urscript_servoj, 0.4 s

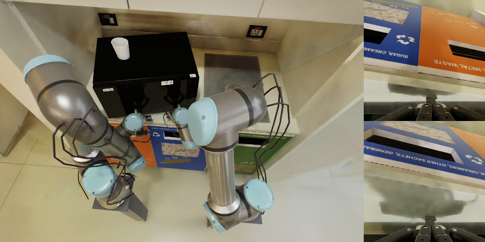R joints 118 -62 130 -194 -99 12, 467 51 24, 58 14 -80, -24 97 0, 1. L joints 42 -80 159 -189 -59 -55, 414 251 25, 58 14 -80, -23 97 0, 0. Camera -187 -8 991, 53 2 -85, 8 -100 3
servoj([2.0632, -1.0736, 2.2729, -3.3916, -1.7218, 0.2074]) # right
rq_move(253) # right
servoj([0.7376, -1.4001, 2.7803, -3.2938, -1.0280, -0.9676]) # left
rq_move(254) # left

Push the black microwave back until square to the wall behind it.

servoj([2.0664, -1.0566, 2.2620, -3.4044, -1.7318, 0.2148]) # right
rq_move(255) # right
servoj([0.7569, -1.3565, 2.7673, -3.3418, -1.0302, -0.9438]) # left
rq_move(255) # left
